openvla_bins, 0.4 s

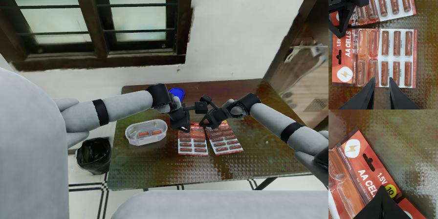R 176 70 766, -61 44 66, 56 -35 75, 0. L 92 77 655, 45 63 63, -2 72 -70, 18. Base. Camera 613, 0 -70 -72

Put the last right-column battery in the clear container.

128 130 128 126 129 128 0 145 136 133 127 131 129 49 128 128 128
